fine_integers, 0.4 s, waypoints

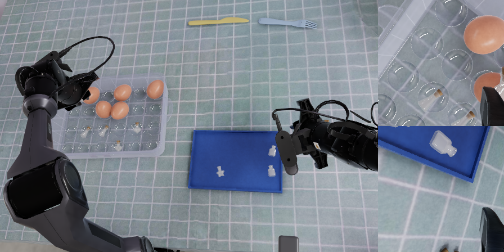R 287 -50 72, 45 34 -83, 80 25 54, 13. L 370 467 115, 28 17 -94, 61 -79 4, 18. Camera -30 7 863, 38 21 -90, 6 -98 -21
28706,-5037,7208,16135,23352,8355,1304,37006,46672,11500,-28670,-9890,-5031,1769

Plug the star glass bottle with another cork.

30103,-7364,6488,19904,21428,6725,1300,36282,50197,9485,-28199,-11231,-3284,1192
